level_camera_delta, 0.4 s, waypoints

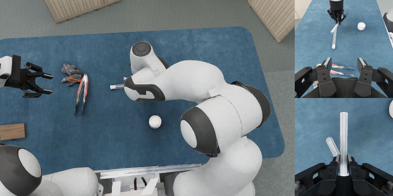R -13 1074 463, 0 100 3, -31 2 -95, 13. L -377 876 371, 70 71 9, 12 1 -99, 52. Camera 1162, 1 94 34, 100 -1 0

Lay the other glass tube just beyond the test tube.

R459504562497465499487 L500500500
